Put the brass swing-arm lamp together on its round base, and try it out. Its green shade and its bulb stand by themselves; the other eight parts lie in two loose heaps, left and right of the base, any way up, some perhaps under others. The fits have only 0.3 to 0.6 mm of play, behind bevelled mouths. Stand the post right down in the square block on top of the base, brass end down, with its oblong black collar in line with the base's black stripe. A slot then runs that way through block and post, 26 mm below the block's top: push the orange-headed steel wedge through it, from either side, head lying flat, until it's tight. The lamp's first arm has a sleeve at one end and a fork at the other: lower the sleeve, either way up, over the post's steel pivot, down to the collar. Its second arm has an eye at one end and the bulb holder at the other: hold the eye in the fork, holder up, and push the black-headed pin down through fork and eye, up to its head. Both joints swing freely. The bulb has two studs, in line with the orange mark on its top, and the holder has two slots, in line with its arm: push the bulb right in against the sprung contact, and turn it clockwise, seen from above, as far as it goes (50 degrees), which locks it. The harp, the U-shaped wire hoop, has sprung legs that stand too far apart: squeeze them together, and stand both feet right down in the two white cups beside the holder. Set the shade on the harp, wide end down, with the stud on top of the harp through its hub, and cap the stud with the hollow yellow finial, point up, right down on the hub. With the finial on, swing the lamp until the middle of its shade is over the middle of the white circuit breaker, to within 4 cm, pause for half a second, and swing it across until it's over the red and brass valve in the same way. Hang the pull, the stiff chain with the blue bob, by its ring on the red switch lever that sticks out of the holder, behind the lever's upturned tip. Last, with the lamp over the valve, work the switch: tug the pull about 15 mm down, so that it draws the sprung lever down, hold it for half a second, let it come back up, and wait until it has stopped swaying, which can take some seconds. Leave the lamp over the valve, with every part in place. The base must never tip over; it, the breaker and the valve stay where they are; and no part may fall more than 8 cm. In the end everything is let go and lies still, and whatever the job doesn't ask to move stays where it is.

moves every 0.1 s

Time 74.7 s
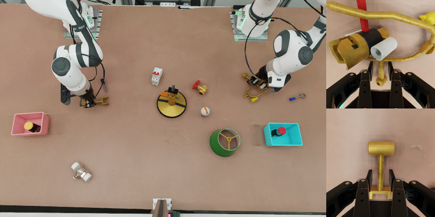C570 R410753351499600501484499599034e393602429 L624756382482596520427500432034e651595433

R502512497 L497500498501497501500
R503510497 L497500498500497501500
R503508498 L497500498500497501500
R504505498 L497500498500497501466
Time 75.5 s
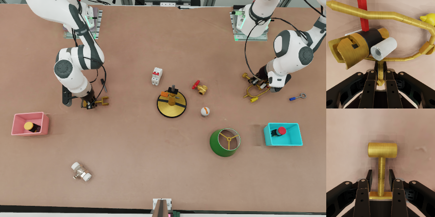C570 R410757350499600500484499599034e395604427 L623756382481596520428500431013e651595433

R502501499 L498500498500499501487
L498500498500499500487
L498500499
L498500499
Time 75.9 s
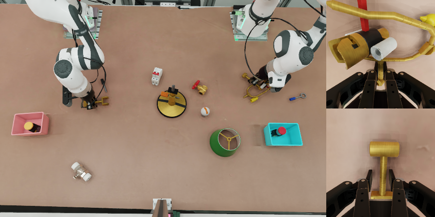C570 R411757350500600500485500599034e394604426 L623756382481596520429501430013e651595433

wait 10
L503501502
L506501505
L511500510
L517500515
L522500520
L527499524
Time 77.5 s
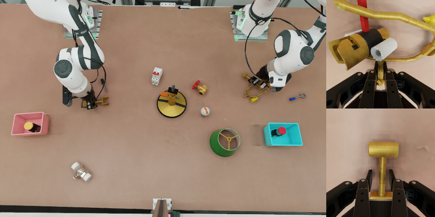C570 R411757350500600500485500599034e394604426 L624756383480596520430500429013e651595433

L530499528
L531499530
L531498532
L529498532
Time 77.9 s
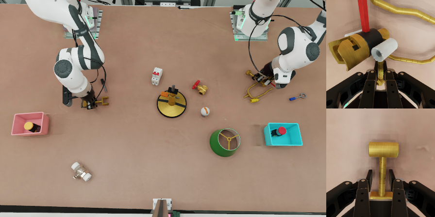C570 R411757350500600500485500599034e394604426 L630756388479596520430500428013e651594436

L523494526
L518490520500503499490
L513483515500503498490
L511477511500503498490
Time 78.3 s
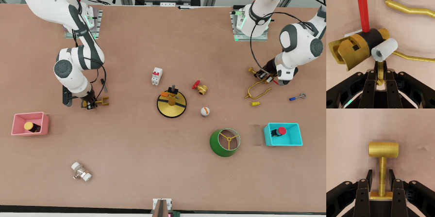C570 R411757350500600500485500599034e394604426 L632755391478595519431498428013e649592440

L511472511500503497490
L513469511500503496490
L515470512500504496490
L516472512500503496490
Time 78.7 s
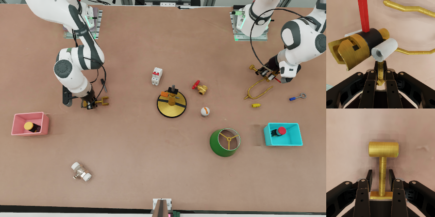C570 R411757350500600499484500599034e394604426 L632746391478596519430498428013e639589447

L516480512500503496490
L514488511500503497490
L511494511500503497490
L507497510
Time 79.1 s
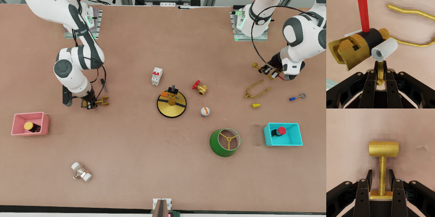C570 R411757350500600499484501599034e394604426 L634744391480596519430500429013e633587452

L506498510
L506498509
L507498508
L507497506
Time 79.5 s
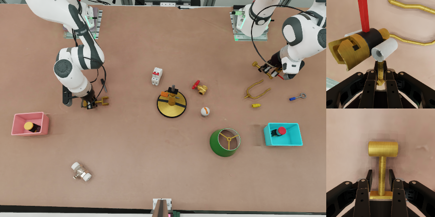C570 R411757350500600499484500599034e394604426 L634744393480596520429500430013e632587452

L505497503
L504498501
hold
hold
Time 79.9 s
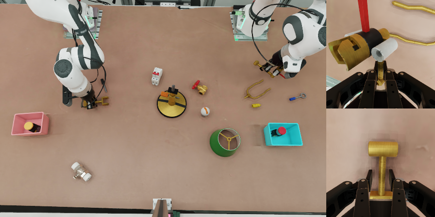C570 R411757350500600499484500599034e394604426 L636743394482596520428501430013e630587454

L499502499
L498502499
L498502499
L497502499
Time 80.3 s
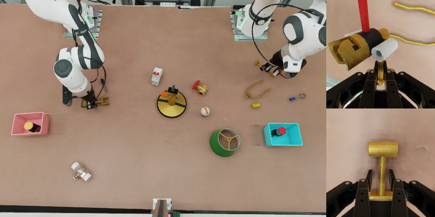C570 R411757350500600499484500599034e394604426 L636743394482596520428501430013e630587454

L497502499
L498502499
L498502499
L498501499
L498501499
L499501498
L499500498
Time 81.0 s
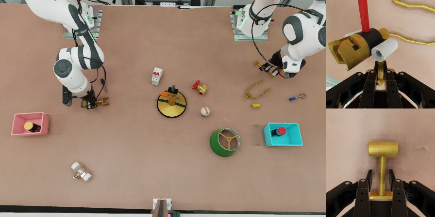C570 R411757350500600499484500599034e394604426 L635743394481596520428501430013e630587454

L500500497
L500500497
L501499497
L501500498
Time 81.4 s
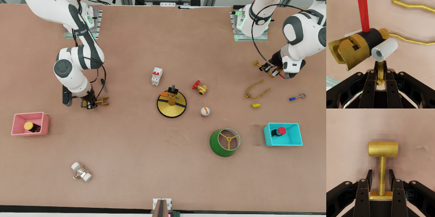C570 R411757350500600499484500599034e394604426 L635743394481596520428500430013e630587453

hold
hold
hold
hold
R500500500501500500466
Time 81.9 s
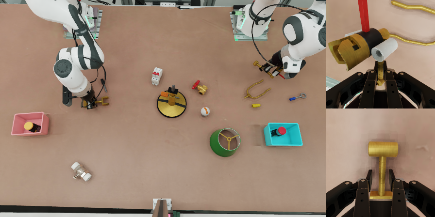C570 R411757350500600499484500599033e394604426 L635743393481596520428500430013e631587453

R500500500501500500466
R500500500501500500467
R501500499500500500483
R501500499500500500487
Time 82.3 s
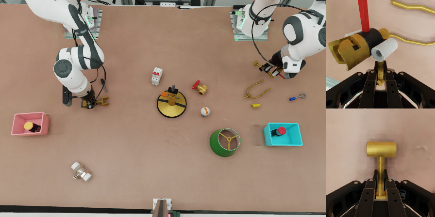C570 R411757350500600500484500599013e394604427 L635743393481596520428500430013e631587453

R501500499500500500487
R501500499500500500487
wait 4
R501495499
R501491499
R501484499
R500478498
R499473498
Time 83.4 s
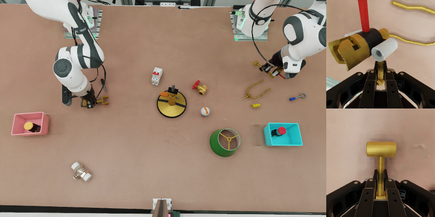C570 R411755351500600501484499599013e394603428 L635743393481596520429500430013e631587453

R499471498
R498478498
R497485499
R496493500
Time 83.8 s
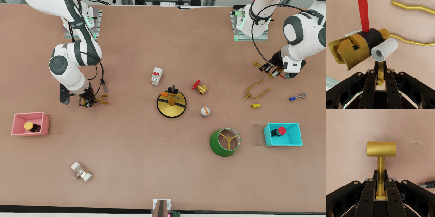C570 R412749350501600501484500599013e392601431 L635743393481596520429500430013e631587453

R495497501
R495498501
R495498501
R495498501
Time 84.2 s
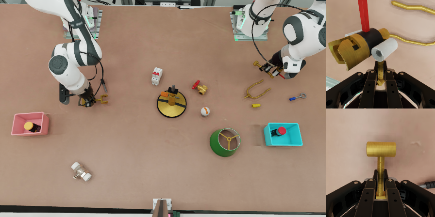C570 R412749350501600501484500599013e392600431 L635743393481596520429500430013e631587453

R496498501
R498498501
R499498501
R500498500
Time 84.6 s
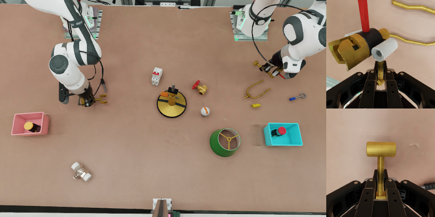C570 R411748350499600501484499599013e392600431 L635743394481596520428500430013e631587453

hold
hold
hold
hold
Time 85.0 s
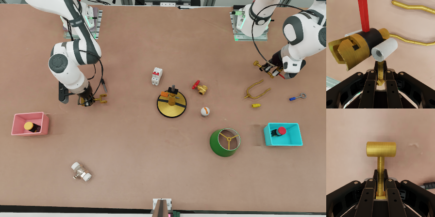C570 R411748350500600500485500599013e392600432 L635743394481596520428500430013e631587453

hold
R507497500501498499490
R513493501501497497490
R526484502502493493490
R537476504504489490490
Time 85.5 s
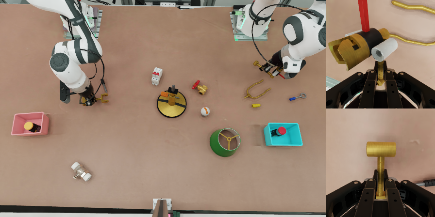C570 R414746351501600500481501598013e391599433 L635743394481596520428500430013e631587453

R553463505505483484490
R565453505506479478490
R572445503505475474490
R574442503504473471490
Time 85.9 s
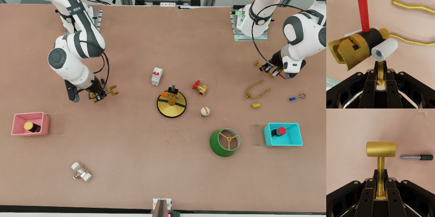C570 R431734354517598506461501592013e389596437 L635743394481596520428500430013e631587453

R574442502502472469490
R575444502501472468490
R574446501499473467490
R574447500497474466490
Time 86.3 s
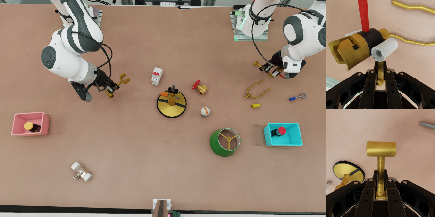C570 R450718356541590514439515578013e387594440 L635743394481596520428500430013e631587453

R572448499495475465490
R571448498494476464490
R569449497492477463490
R568451496491478462490
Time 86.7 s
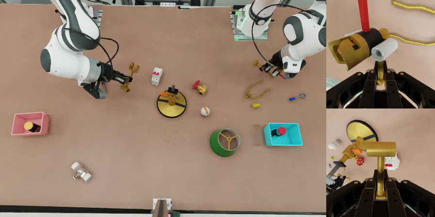C570 R468704359561576522430539560013e386594440 L635743394481596520428500430013e631587453

R567455494489480461490
R566458492489481460490
R565461490487483459490
R564462488487485459490
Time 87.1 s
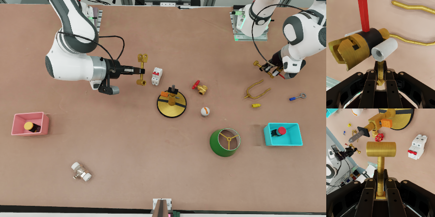C570 R483694362578557528437567539013e387596437 L635743394481596520428500430013e631587453

R563464486486487458490
R562464486485489457490
R561468485484491456490
R559471484483493456490
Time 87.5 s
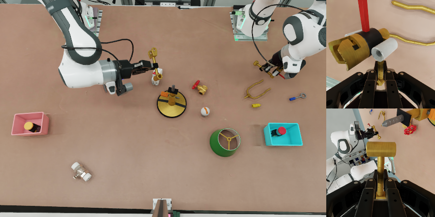C570 R498687365588533533460590519013e388600430 L635743394481596520428500430013e631587453

R554483482485496459490
R548492480487499462490
R536500478492501470490
R525505476496502477490
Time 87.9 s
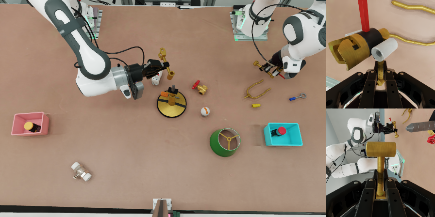C570 R509690366592515536482598505013e391608421 L635743394481596520428500430013e631587453

R516503475499504483490
R512499474500504485490
R511495476500505487490
R511492478500504487490
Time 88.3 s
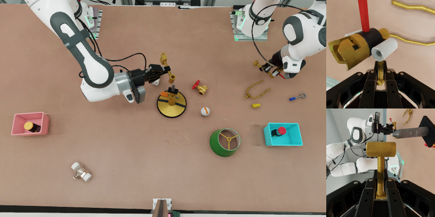C570 R510696365592512536486599504013e392612416 L635743394481596520428500430013e631587453

R511489479500504488490
R511487479500504488490
R510485479501504488490
R510485479501504489490
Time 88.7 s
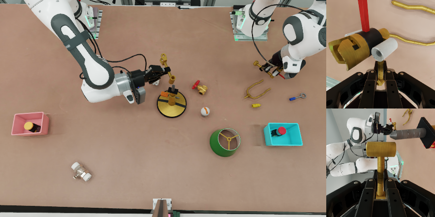C570 R510696365593512536486599503013e392613416 L635743394481596520428500430013e631587453

R510485480501504489490
R510485480501504489490
R509487481501504490490
R506493486501503492490
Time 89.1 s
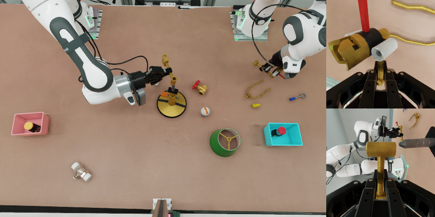C570 R512693361594505534494600504013e392615414 L635743394481596520428500430013e631587453

R503498492501502496490
R502500497
hold
R501498503
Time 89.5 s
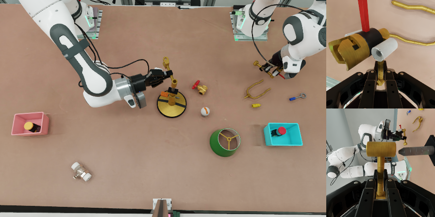C570 R512693359595501533497600505013e391618412 L635743394481596520428500430013e631587453

R500497504
R499499503
R498499502
R498500502
R498500502
R498500502
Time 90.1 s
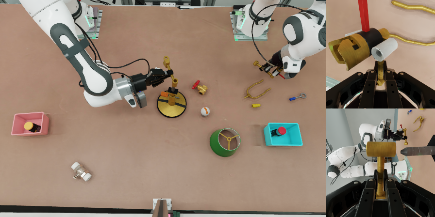C570 R513692359594501533498600504013e391617412 L635743394481596520428500430013e631587453

R498500502
R498501502
R498502503
R498503503
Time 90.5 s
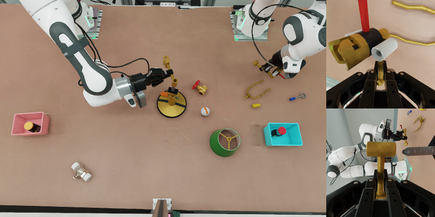C570 R512692360595502533497600504013e391617412 L635743394481596520428500430013e631587453

R499503503
R500502502
hold
hold
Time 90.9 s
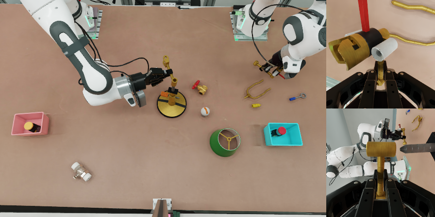C570 R512693360595503532496600504013e391616413 L635743394481596520428500430013e631587453

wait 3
R500501499500501499490
R499503499
R499504499500502498490
R499506499500502497490
R499505499500502497490
R500504499499501497490
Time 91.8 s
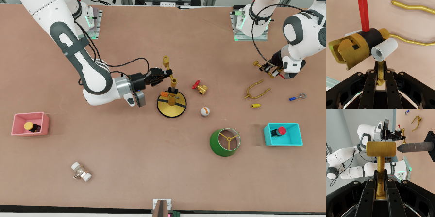C570 R512694360595502531496600506013e391616413 L635743394481596520428500430013e631587453

R500503499498501497490
R500502498498501497490
R500502498498501497490
R500502499498501497490
R500502499
